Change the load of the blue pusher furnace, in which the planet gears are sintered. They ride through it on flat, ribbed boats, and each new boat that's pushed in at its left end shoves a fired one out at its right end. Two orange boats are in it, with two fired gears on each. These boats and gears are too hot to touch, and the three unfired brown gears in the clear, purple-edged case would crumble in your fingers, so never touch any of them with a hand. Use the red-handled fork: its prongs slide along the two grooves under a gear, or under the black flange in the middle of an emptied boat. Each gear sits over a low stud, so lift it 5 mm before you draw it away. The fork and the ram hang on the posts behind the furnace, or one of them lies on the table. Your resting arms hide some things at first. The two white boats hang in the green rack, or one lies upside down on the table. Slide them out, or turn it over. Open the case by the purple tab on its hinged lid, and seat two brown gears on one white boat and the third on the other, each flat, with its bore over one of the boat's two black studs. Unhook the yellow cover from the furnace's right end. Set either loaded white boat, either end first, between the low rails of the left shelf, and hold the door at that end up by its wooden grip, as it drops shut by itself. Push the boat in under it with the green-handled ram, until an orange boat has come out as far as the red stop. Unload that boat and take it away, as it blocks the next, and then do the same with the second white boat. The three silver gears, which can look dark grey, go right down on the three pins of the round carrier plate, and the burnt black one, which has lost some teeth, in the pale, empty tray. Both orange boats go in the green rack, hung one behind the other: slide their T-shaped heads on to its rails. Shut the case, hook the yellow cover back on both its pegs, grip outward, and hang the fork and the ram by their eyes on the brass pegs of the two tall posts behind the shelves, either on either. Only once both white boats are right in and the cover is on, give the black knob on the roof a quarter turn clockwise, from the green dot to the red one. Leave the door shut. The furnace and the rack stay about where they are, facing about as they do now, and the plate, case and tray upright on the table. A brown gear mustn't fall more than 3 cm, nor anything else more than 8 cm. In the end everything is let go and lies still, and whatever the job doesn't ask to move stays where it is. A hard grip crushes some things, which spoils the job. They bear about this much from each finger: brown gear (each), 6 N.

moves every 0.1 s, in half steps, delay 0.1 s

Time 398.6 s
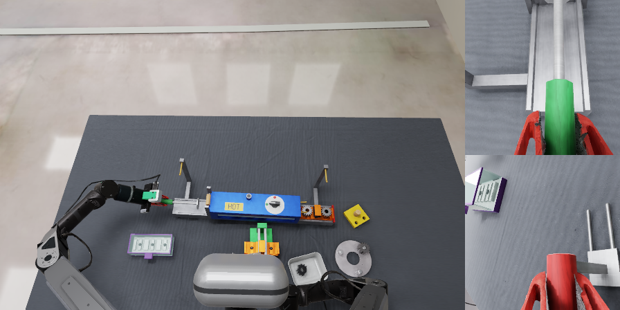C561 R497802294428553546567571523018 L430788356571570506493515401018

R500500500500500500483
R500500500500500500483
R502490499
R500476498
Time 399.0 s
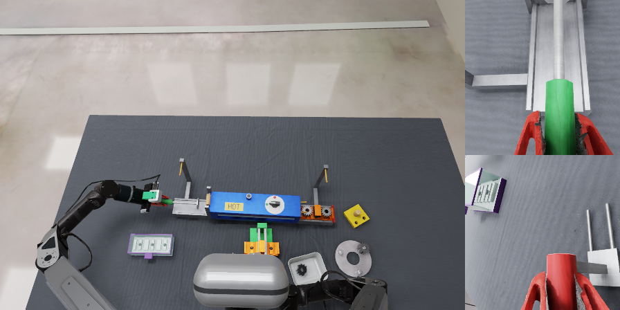C561 R497802294429553546567570523018 L430788356571570506493515401018

R500474498
R496470499
R496468499
R494472499
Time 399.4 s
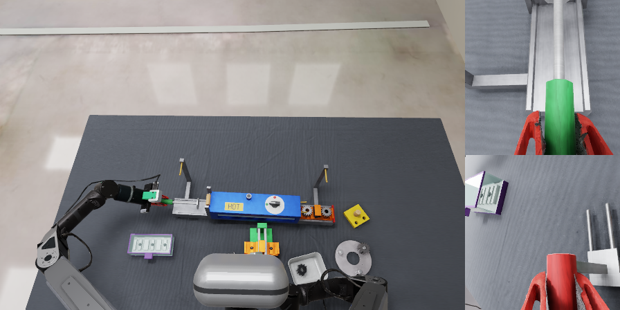C561 R497798294430554546568570522018 L430788356571570506493515401018

R494470499
R497468497
R496470499
R494482499
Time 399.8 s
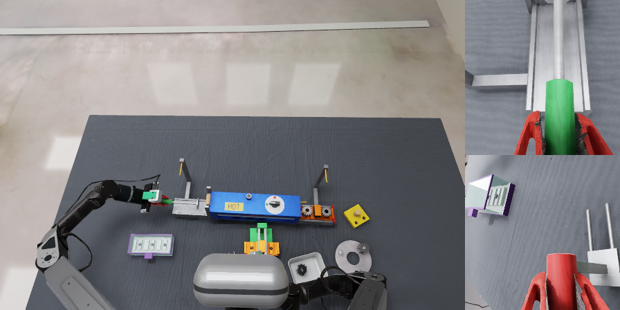C561 R497794294429554546568570522018 L430788356571570506493515401018

R496492499
R497494497
R497494497
R497494497
R499496498
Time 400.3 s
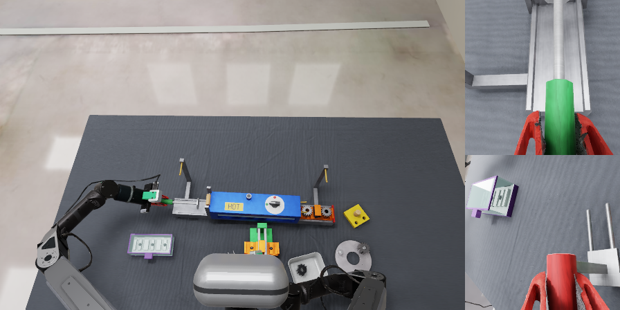C561 R497793294429554546568570523018 L430788356571570506493515401018

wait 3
L502498499502502500490
L508494492504512507490
L512488484511522515490
L517478479518532521490
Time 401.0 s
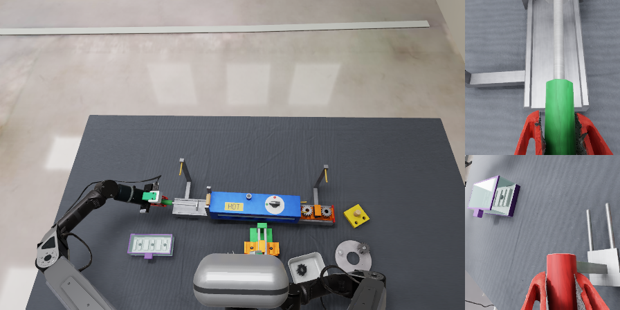C561 R497792294429553546567570523018 L430788354567574504485518403018

L518470477525540526490
L513464480531544534490
L509458488537544537490
L505450497542544539490
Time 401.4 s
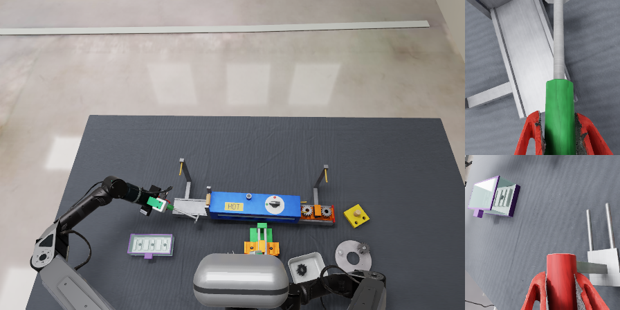C561 R497792294429553546567570523018 L432784350551586501456528414018

L501440506546542541490
L501432515548538540490
L503424521551536536490
L505420524550530532490
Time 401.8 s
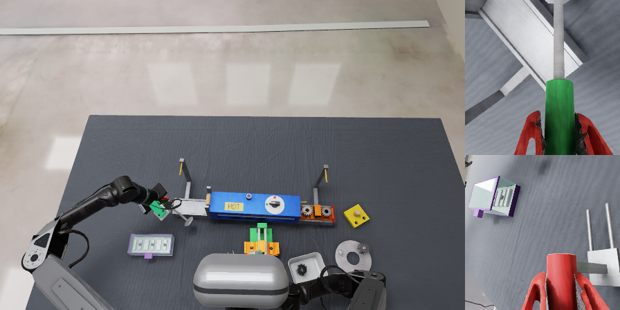C561 R497792294429553546567570523018 L432772352524594523423533446018

L507422522547524527490
L510430517540520524490
L510442510529514517490
L508462508519508508490
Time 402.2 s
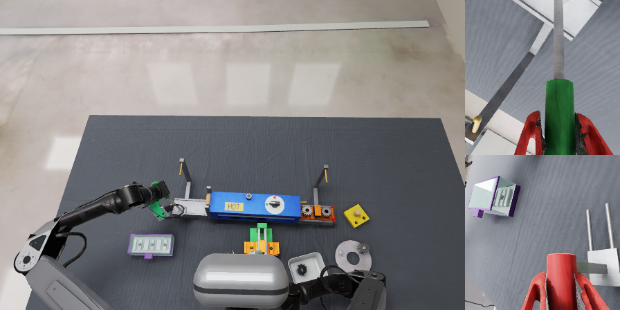C561 R497792294429553546567570523018 L433761356514589544412531465018

L503482503510504502490
L500494500
hold
hold
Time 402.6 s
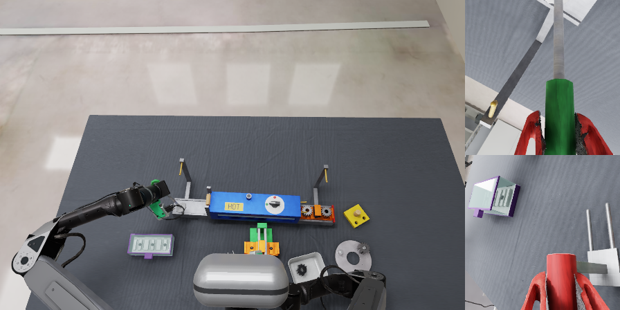C561 R497792294429553546567570523018 L433757356513586548410531469018

hold
L501502502503502503490
L506512512507508512490
L514528520514518520490
L529544525518524527490
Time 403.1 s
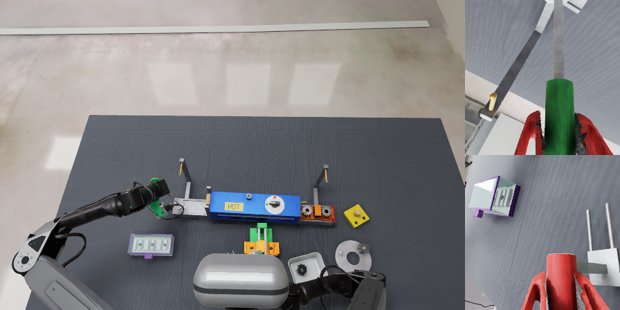C561 R497792294429553546567570523018 L433758360509583555407527476018

L538552523522528530490
L551552520524530530490
L555548513522528528490
L558542507519526523490
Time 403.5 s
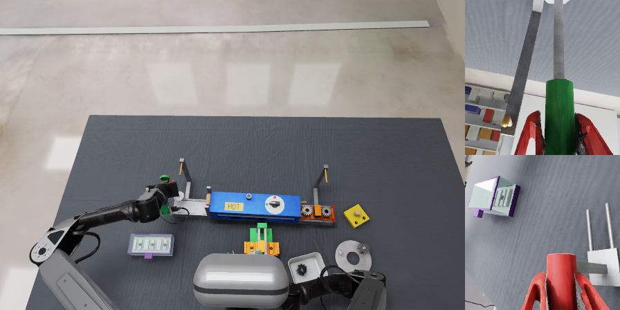C561 R497792294429553546567570523018 L438763366503573568401510494018

L551534502515520516490
L535524498508512508490
L520516494501506502490
L507510496
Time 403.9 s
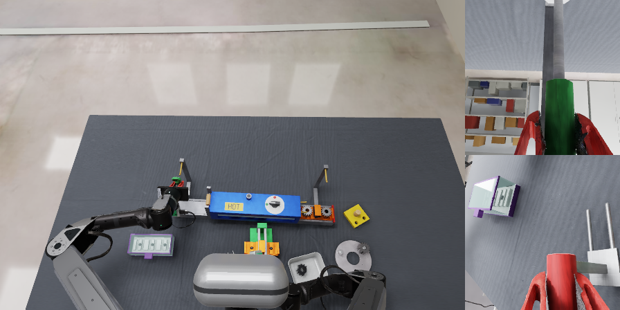C561 R497792294429553546567570523018 L446768367504566575400500506018

L503506497
L503504497
L503504497
L502504499
L502504499
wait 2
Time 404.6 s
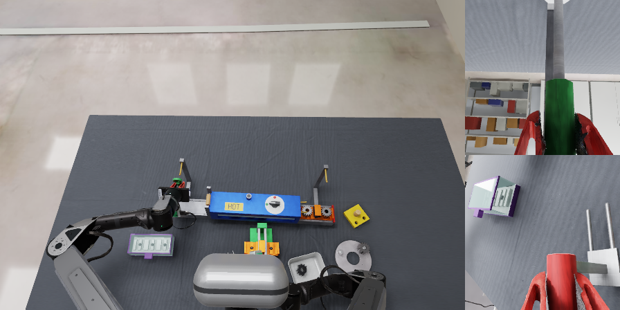C561 R497792294429553546567570523018 L446768367505567574400500506018

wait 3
L500504508
L500510525
L501514529
L502508519
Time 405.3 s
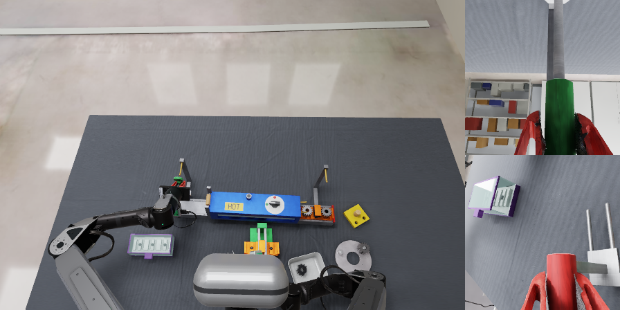C561 R497792294429553546567570523018 L446769369505567574400500507018

L503504505
hold
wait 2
L501502504
L500504508
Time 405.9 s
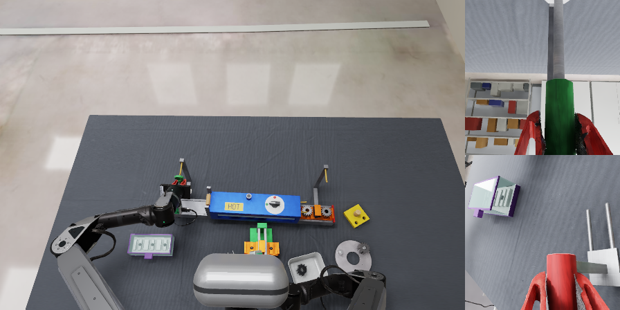C561 R497792294429553546567570523018 L447770371505567574400500507018

L500506508
L500506508498500500490
L502506509
L502504511
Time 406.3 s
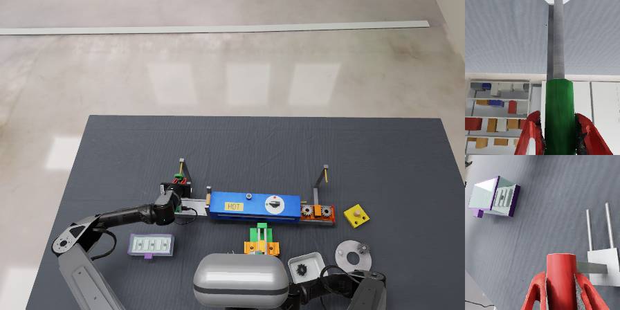C561 R497792294429553546567570523018 L446771372505567574400500507018

L502504509498500500490
L500504508
L502502509
L502502509498500501490
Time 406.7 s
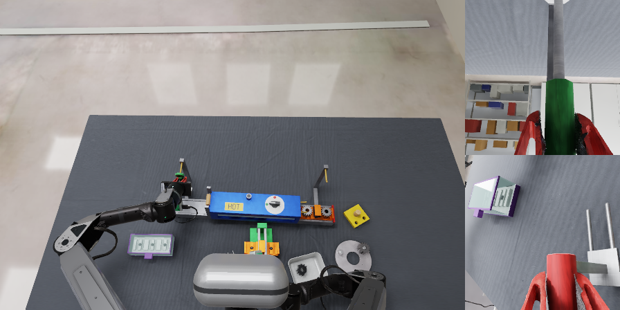C561 R497792294429553546567570523018 L447772374505568573400500507018

L502502509
L502502509
L502500511498500500490
L500500510
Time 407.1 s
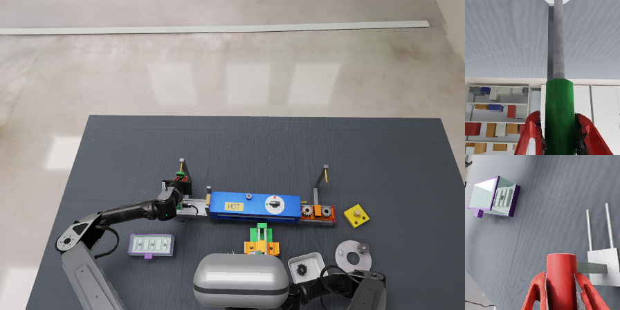C561 R497792294429553546567570523018 L447773375504569572400499507018

L502498511498500500490
L502496511
L502494511498500500490
L502494511
